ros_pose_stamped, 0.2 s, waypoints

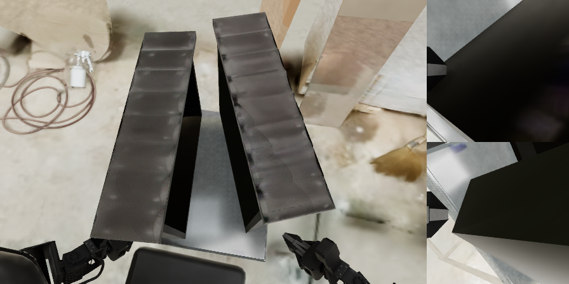R 248 -351 59, 45 67 -59, 81 -59 -5, 0. L 207 93 54, 62 -47 -63, -57 -82 5, 0. Camera 176 -171 872, 39 11 -92, 18 -98 -4
right_pose: {position: {x: 0.2476, y: -0.3508, z: 0.0587}, orientation: {x: -0.800, y: -0.395, z: -0.394, w: 0.223}}
right_gripper: {position: 0.0000}
left_pose: {position: {x: 0.2073, y: 0.0934, z: 0.0540}, orientation: {x: 0.865, y: -0.260, z: 0.401, w: 0.152}}
left_gripper: {position: 0.0000}

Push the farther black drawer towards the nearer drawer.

right_pose: {position: {x: 0.2856, y: -0.3674, z: 0.0605}, orientation: {x: -0.802, y: -0.403, z: -0.380, w: 0.225}}
left_pose: {position: {x: 0.2057, y: 0.0859, z: 0.0550}, orientation: {x: 0.866, y: -0.252, z: 0.403, w: 0.155}}
